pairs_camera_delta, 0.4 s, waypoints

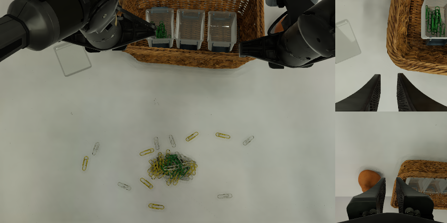R 195 -94 679, 1 7 100, -100 1 1, 16. L -102 -123 705, 0 7 100, 100 -2 0, 17. Camera 724, -1 -43 -91

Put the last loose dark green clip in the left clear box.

R: position x=+0 y=+0 z=+0 grip=-1 | L: position x=-26 y=+16 z=-11 rotation rx=+1.2 ry=+0.4 rz=+0.7 grip=-1
